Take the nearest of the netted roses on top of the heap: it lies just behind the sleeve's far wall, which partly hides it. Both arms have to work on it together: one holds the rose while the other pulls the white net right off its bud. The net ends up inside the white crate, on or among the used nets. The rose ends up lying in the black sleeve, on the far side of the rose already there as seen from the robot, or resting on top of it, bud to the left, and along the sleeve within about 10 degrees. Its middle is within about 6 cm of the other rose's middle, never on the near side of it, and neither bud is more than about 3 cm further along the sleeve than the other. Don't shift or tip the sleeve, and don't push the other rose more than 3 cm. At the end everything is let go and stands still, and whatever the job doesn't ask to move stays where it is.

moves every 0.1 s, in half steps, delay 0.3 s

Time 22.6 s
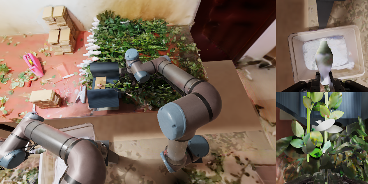C563 R487738395500600500492500600006 L342731272500600500509500400018

L468712404
L476720419
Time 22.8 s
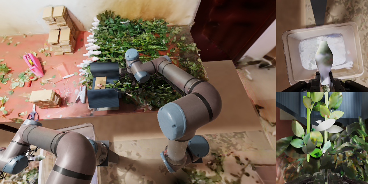C563 R487738395500600500492500600006 L339741264500600500509500400018

L480724432
L487728446
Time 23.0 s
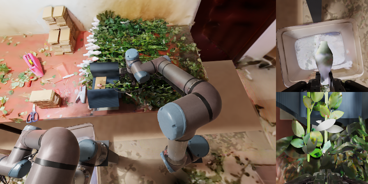C563 R487738395500600500492500600006 L336754257500600500509500400018

L492732458
L497734468
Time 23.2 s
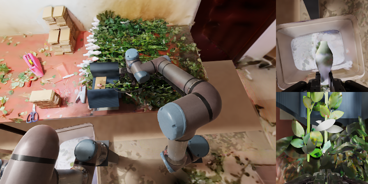C563 R487738395500600500492500600006 L333766252500600500509500400018

L500736476
L500736482
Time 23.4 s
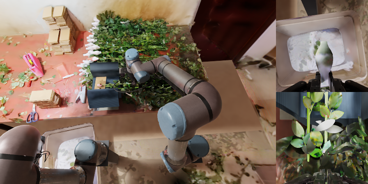C563 R487738395500600500492500600006 L332780249500600500509500400018

L501736484
L501736487
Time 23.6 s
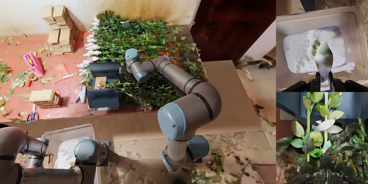C563 R487738395500600500492500600006 L331794246500600500509500400018

L502736489
L502734489
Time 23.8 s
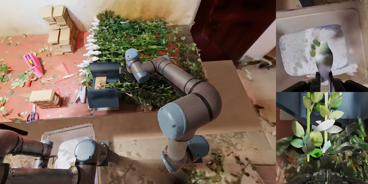C563 R487738395500600500492500600006 L331808245500600500509500400018

L502734489
L504714490
